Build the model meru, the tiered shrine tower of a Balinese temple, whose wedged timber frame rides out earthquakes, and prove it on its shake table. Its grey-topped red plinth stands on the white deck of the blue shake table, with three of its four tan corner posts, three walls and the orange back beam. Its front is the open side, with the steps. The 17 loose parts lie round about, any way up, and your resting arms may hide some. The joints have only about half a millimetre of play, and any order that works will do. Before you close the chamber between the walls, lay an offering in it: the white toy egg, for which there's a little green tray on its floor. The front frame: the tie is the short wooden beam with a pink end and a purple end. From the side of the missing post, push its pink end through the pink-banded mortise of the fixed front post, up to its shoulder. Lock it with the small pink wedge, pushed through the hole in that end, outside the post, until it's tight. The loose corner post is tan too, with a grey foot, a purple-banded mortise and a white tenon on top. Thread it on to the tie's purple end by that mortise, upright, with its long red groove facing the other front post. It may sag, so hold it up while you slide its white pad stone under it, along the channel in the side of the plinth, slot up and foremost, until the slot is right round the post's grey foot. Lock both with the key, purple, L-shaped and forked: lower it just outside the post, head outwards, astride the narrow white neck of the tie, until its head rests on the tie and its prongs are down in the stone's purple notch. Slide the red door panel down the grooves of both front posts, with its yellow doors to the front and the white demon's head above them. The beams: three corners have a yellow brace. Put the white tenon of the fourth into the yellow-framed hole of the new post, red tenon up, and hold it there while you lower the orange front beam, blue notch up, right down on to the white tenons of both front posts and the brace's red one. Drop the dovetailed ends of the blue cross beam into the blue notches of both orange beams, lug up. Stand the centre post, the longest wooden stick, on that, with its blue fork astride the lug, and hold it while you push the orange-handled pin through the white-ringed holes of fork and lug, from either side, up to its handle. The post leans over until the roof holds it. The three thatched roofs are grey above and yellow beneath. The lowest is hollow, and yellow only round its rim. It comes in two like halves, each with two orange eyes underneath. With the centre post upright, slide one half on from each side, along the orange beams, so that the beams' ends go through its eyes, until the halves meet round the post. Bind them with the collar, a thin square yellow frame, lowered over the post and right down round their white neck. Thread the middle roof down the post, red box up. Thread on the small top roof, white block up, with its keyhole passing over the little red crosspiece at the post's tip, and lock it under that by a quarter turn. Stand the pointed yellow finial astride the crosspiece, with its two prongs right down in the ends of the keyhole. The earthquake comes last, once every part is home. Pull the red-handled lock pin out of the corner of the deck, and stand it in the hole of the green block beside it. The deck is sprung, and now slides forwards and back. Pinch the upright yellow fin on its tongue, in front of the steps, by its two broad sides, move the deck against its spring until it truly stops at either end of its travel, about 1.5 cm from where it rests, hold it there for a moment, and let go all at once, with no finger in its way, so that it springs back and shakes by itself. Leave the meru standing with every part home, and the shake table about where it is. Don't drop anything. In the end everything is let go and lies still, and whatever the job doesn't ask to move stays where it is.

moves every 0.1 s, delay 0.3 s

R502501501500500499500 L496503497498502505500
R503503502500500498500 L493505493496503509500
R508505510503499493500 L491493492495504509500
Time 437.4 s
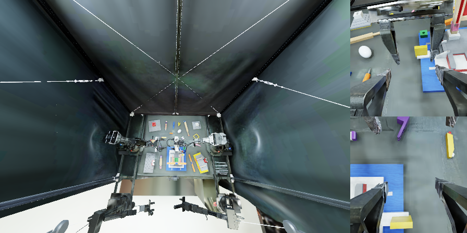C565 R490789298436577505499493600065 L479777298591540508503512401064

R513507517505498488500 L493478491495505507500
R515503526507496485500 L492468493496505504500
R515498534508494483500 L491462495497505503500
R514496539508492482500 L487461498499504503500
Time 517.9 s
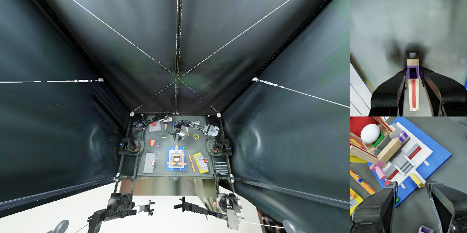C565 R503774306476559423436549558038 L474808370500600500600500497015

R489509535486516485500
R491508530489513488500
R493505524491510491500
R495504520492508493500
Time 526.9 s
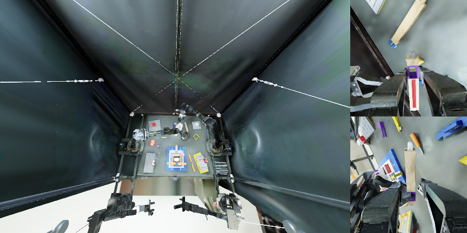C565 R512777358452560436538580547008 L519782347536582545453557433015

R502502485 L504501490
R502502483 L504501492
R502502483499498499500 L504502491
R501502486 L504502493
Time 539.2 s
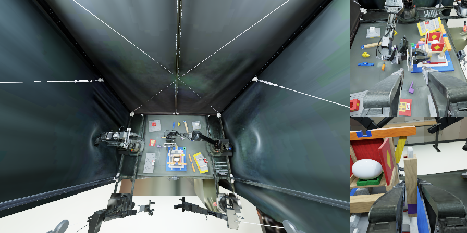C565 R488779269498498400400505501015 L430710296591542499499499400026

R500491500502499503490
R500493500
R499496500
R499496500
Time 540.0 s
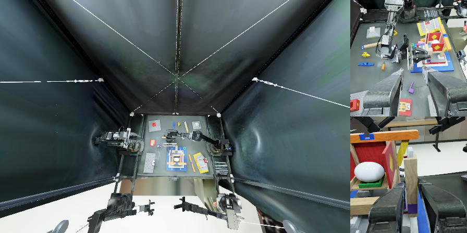C565 R488777269499500400400502501015 L430710296591542499499499400026

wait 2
R501501501
R502501500
R503501500
R505500500499501500490
R506501499
R506501500
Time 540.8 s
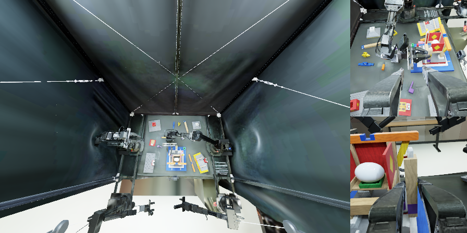C565 R488776269499500400400502501015 L430710296591542499499499400026

R505502500
R504502501
R504502501
R503501501
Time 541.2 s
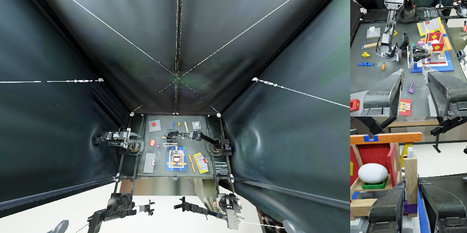C565 R490776268499499400400501501015 L430710296591542499499499400026

R502501501
R501501502
R501501502
R501501502
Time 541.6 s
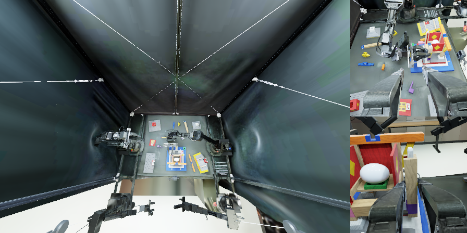C565 R490776268499499400400501501015 L430710296591542499499499400026

hold
hold
hold
R501501501
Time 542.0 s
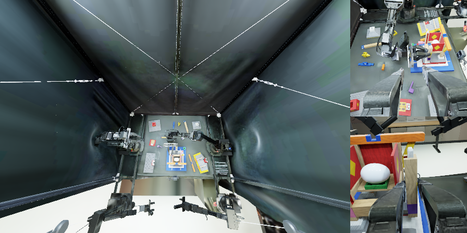C565 R491776268499499400400502501015 L430710296591542499499499400026

R503501501
R505500501
R507500500
R508500501
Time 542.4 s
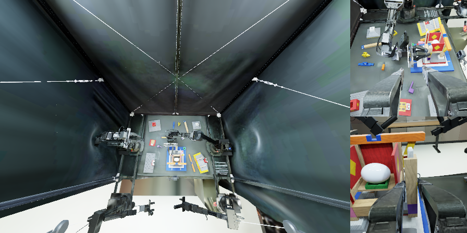C565 R491776268499499400400502501015 L430710296591542499499499400026

R508500501
R509500501
R509500501
R509500500
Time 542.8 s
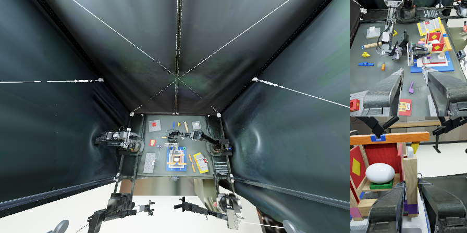C565 R494776269498499400400502501015 L430710296591542499499499400026

R509499500
R505500501
R503500500
R502500500
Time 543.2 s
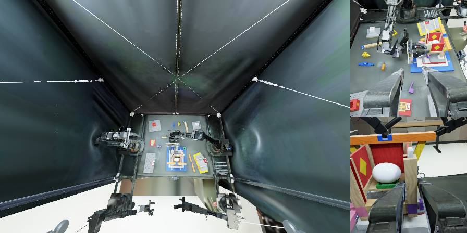C565 R496776269499499400400501501015 L430710296591542499499499400026

R502500499
R502500499
R503500499
hold
hold
R500500500500500500490
R500500500
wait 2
R500500500500500500519 L514491492499504496532
R500500500500500500519 L528484485499508493532
R500500500500500500514 L546480477498512492519
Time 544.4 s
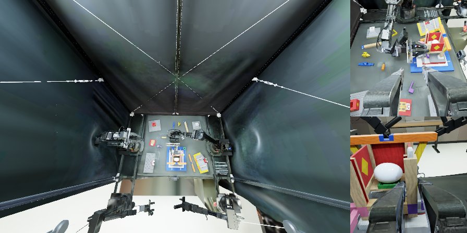C565 R497776269498499400400501502015 L430710296591542499499499400026

L557482471496514492500
R500500501 L564485470494513493500
R501500504 L567487472492511493500
R501499510 L568491478491507493500
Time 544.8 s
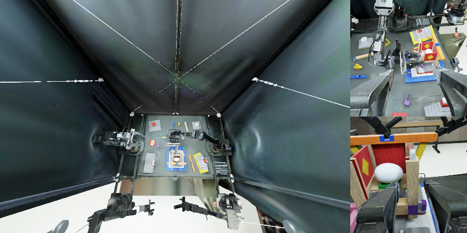C565 R497776269498499400400501502033 L445706289593535487487497401057

R501499516 L569493482490505492500
R500500527499502500500 L569500489489501493500
R498501534500503500500 L569504494489497494500
R502502546501507501500 L565512501490494495500
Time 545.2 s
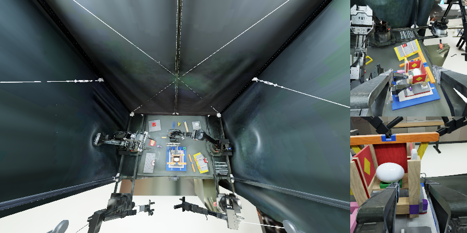C565 R498776271499499400400501501033 L470706281592529474477488403057

R508504554501511501500 L562517506492492496500
R521503562501516501500 L558524513493489498500
R531498564501519501500 L555528517494487499500
R541495559501520501500 L548534520496485500500
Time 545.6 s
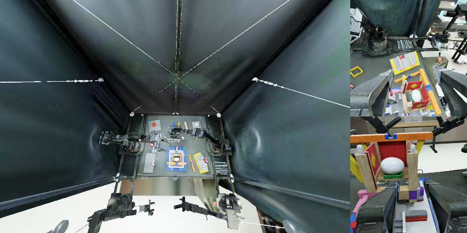C565 R499775284492499400400500508033 L496715281594524477482478404057

R547495554500521500500 L543537523497484501500
R554496545500521500500 L536541525499484503500
R557497538500521500500 L531543526501484504500
R559498527500520499500 L524546528503483505500
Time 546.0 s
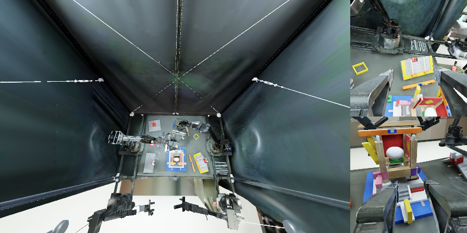C565 R511773306469499405405498531033 L515733289595529492501471404057

R560498518499519499500 L518548529502483506500
R553498503498516499500 L511548528503483507500
R547500493498512499500 L507548528505484508500
R528502492498507498500 L501548526506485510500
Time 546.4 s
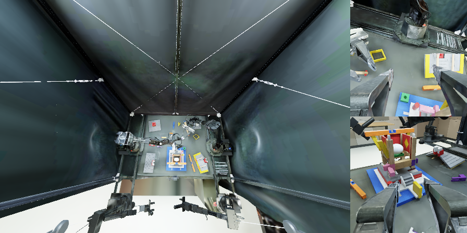C565 R532770317446499416416496554033 L525757299591539512523475406057

R512504496498503498500 L497546524506486510500
R503505498 L493541522505487510500
R501506500 L491539519505488510500
R501506500 L491530514504491508500
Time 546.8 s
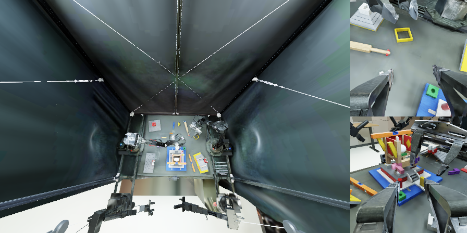C565 R543768316437499422422496563033 L525782309579552532545487412057

R501506500 L492524510503493507500
R501505500 L497507505502497503500
R501505501 L502492501
R500504501 L505482499501500496500
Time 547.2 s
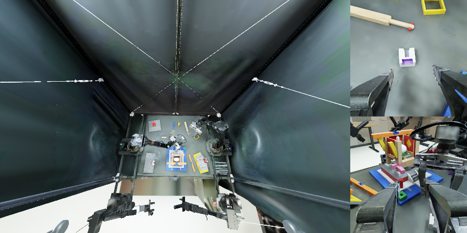C565 R543768316437499422422496563033 L519801315565562544557499418057

R500502501 L505481499501501496500
L506481499500501496500
L505481499500501496500
L505481499500501496500
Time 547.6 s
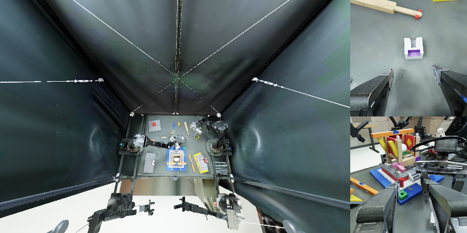C565 R544770316437499422422498563033 L518804316562563546558501419057

L504484499500501496500
L503489499
L501495499
L500498500
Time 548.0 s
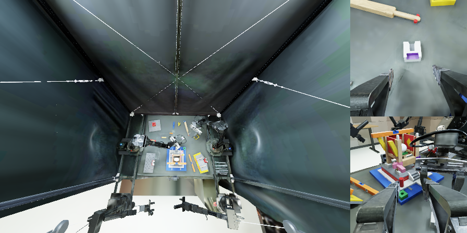C565 R544770316437499422422498563033 L520800315565561545557500418057

hold
hold
hold
L500502501
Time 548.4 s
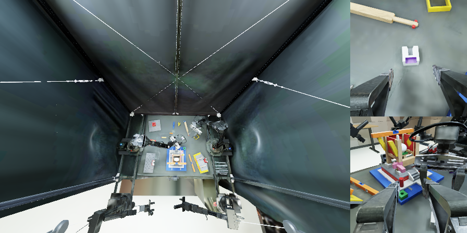C565 R544770316437499422422498563033 L520799315566561545557499418057

L501502502
L502504504
L504507505
L505508507
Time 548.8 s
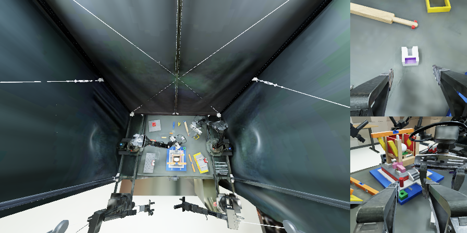C565 R544770316437499422422498563033 L520799315566560545557499418057

L505512508
L506513509
L507514510
L507514510
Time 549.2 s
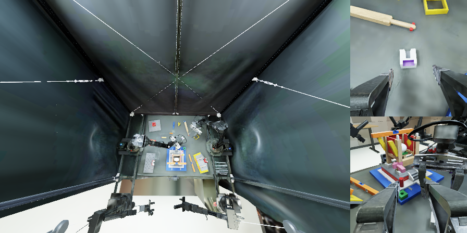C565 R544770316437499422422498563033 L522799315567560544556498417057

L506513509
L504512507
L504511508
L504512507
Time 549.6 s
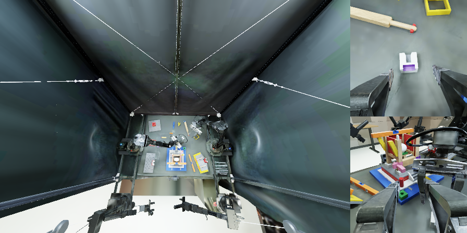C565 R544770316437499422422498563033 L524801317567560544556498417057

L503511507
L502510507
L503510506
L502510506
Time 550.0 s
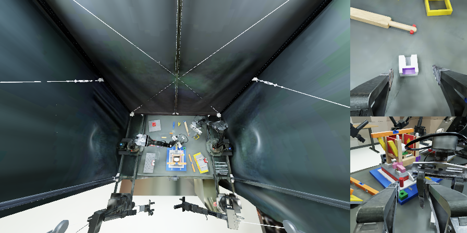C565 R544770316437499422422498563033 L526803318567560544556498417057

L501509506
L500509505
L500507505
L499508505
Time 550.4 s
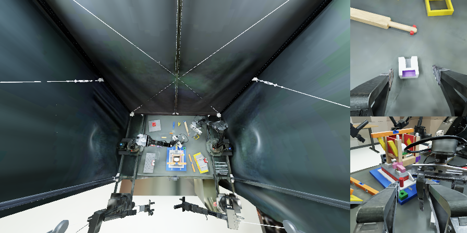C565 R544770316437499422422498563033 L527803318567560544556498417057

L500505504
L499503502500499501460
L499502501500499501460
L500500500500500501472
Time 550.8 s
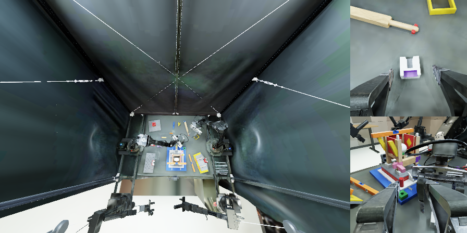C565 R544770316437499422422498563033 L527805319566560545557499418057

L500500500501500500487
L499501501501500500487
L500500500500500500487
hold
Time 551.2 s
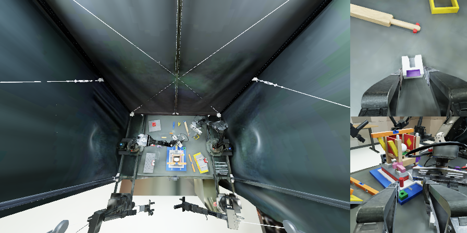C565 R544770316437499422422498563033 L526805320565561545557499418029

hold
hold
hold
L500493499
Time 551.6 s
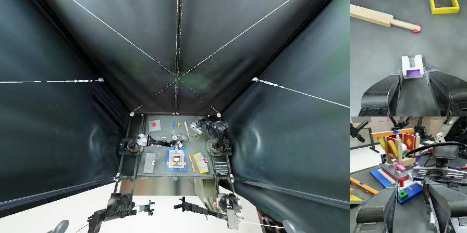C565 R544770316437499422422498563033 L526805320565561545558499418029

L499486498501501501490
L494475494500501499490
L491464489498501496490
L479464483497501494490
L468469477496503494490
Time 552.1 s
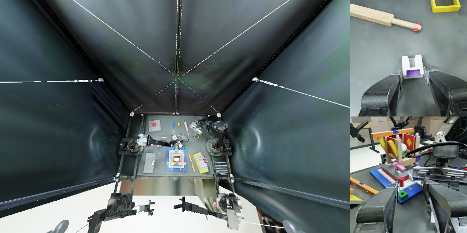C565 R544770316437499422422498563033 L526803320564562545558500418029

L461476476496504494490
L459479477497506494490
L458484479498506495490
L457488480498506496490
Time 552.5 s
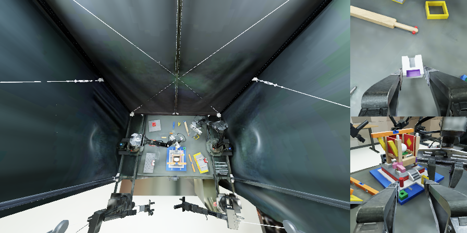C565 R544770316437499422422498563033 L517793314569559542557492418029

L456492479497506496490
L454495480496507496490
L448499478495508497490
L442503477494509498490
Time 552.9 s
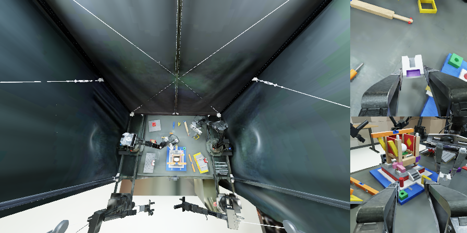C565 R544770316437499422422498563033 L502788307575556535551484416029

L446507469497514500490
L452511463501519503490
L472514453508524506490
L489515447513527507490
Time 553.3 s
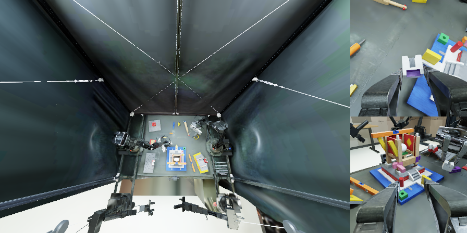C565 R544770316437499422422498563033 L485787299581554523542475413029

L501514447515526506490
L506514451514522506490
L508511461510516504490
L507510470507512503490
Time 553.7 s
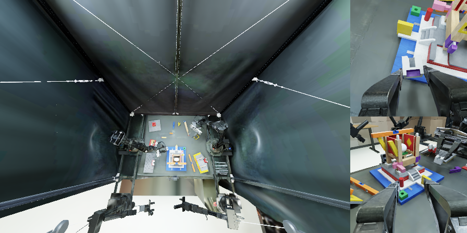C565 R544770316437499422422498563033 L479790282581558505515488402029

L504508484504507502490
L502506493503503501490
L501504497
L500504498
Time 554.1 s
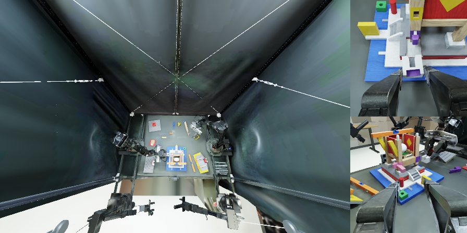C565 R544770316437499422422498563033 L481792271580560498500497400029

L500503498
L500503499
L499503499
L500502499
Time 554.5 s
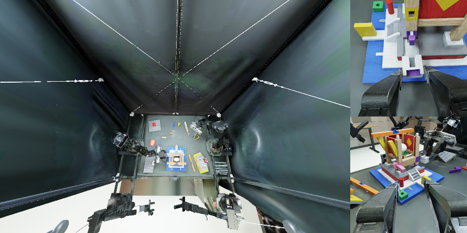C565 R544770316437499422422498563033 L481793270579561498499498400029

hold
hold
hold
hold
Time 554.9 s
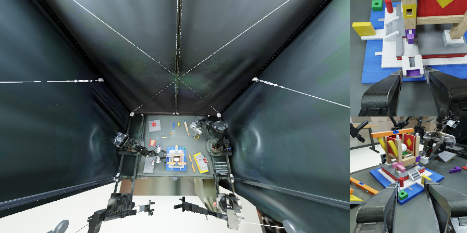C565 R544770316437499422422498563033 L481794270579561498499499400029

R488502494501494498511
R476504488502488497511
R459507480504481495506
R448508476506477494500
R442508471507477495500
